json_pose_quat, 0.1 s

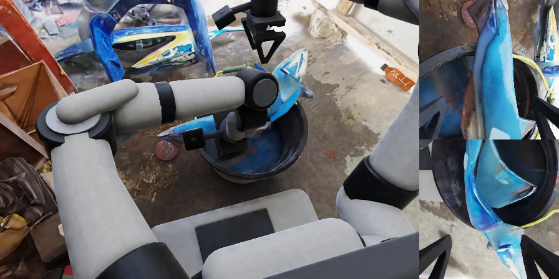R 460 -155 459, -34 5 -94, 94 -7 -34, 69. L 348 -18 342, 52 19 -83, 85 -2 52, 89. Camera 35 91 971, 42 -12 -90, -28 -96 0
{"right": {"position": [0.460, -0.155, 0.459], "rotation": [0.136, -0.723, -0.668, 0.110], "gripper": 0.069}, "left": {"position": [0.348, -0.018, 0.342], "rotation": [0.124, 0.664, 0.690, 0.259], "gripper": 0.089}}

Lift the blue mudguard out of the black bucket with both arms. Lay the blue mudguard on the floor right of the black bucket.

{"right": {"position": [0.460, -0.153, 0.454], "rotation": [0.136, -0.724, -0.667, 0.110], "gripper": 0.070}, "left": {"position": [0.351, -0.016, 0.338], "rotation": [0.120, 0.663, 0.691, 0.261]}}
